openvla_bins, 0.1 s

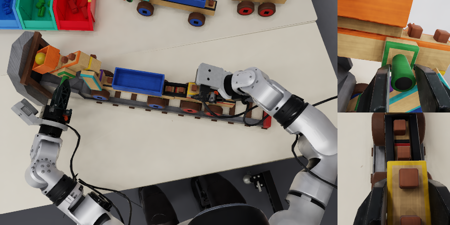R 70 -57 754, -70 6 71, 16 -96 24, 31. L -250 -67 700, 17 -95 27, 59 -12 -80, 20. Camera 822, 0 -23 -97

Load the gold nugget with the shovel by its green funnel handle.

128 128 128 128 128 128 0 129 127 125 130 117 130 60
